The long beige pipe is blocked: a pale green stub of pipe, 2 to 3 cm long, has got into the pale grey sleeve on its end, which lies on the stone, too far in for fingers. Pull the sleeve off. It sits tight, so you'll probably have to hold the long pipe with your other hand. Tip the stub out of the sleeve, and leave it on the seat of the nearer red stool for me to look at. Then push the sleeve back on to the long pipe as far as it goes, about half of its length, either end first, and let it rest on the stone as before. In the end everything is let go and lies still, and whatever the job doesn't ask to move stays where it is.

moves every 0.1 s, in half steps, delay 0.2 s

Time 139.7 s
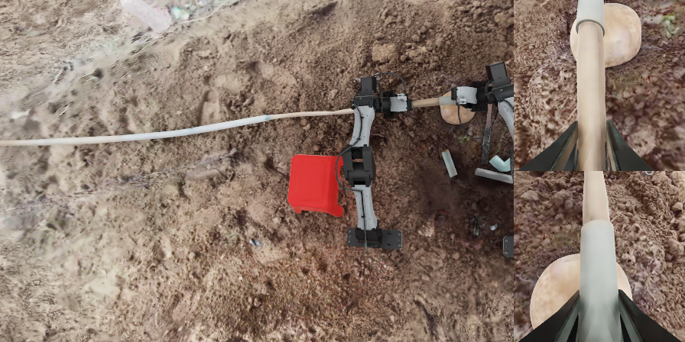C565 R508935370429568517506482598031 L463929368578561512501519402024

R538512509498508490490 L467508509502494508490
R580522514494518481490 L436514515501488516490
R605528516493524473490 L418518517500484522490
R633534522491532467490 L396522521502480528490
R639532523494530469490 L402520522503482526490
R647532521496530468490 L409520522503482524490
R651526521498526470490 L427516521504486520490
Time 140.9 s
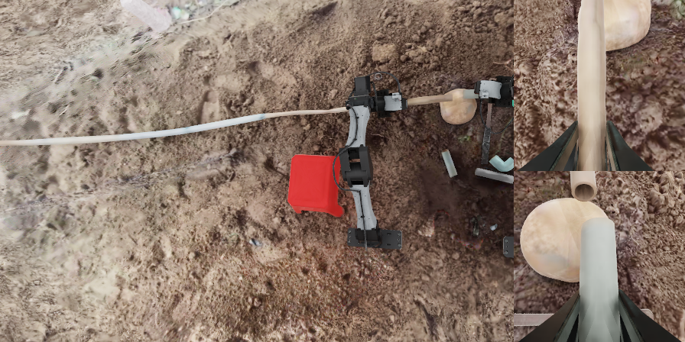C565 R531936372436574521513483598031 L457929370574565517503522403024

R510494488503490504490 L547498480496508489490
R515498493 L545498483496508489490
R513502493 L541498482496508489490
R511506492 L539498482496508489490
R511506492 L537498482496506489490
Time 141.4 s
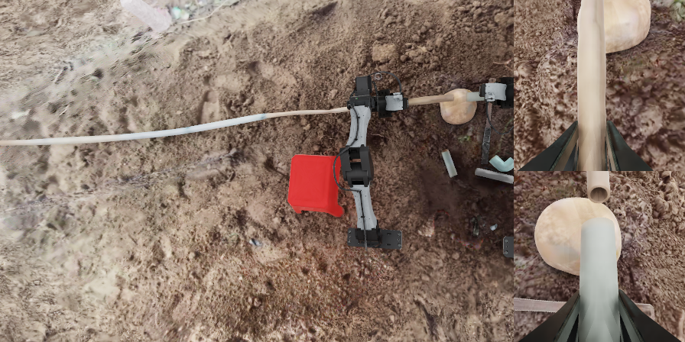C565 R531935371432571519506480598031 L458929370574565516503522402024

R511508492495502497490 L537498482496506489490
R511506494 L535500481496506489490
R509506496 L525498483496506491490
R507506495 L513496491496504493490
R503506495 L504494497
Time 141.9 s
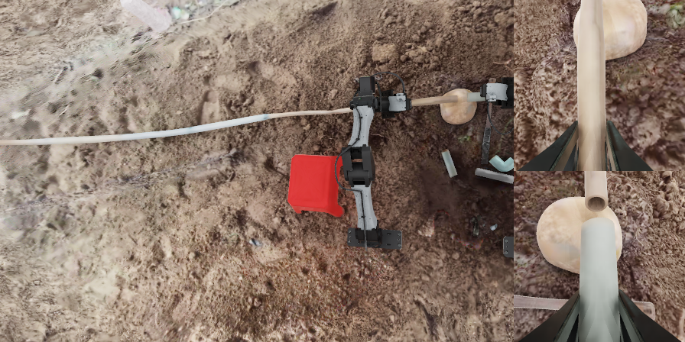C565 R531935370432571518506481598031 L462929368577563514501520402024

R503506495
R501504496
R501506496 L496500503
R499506496 L496500503
R499506496 L497500505
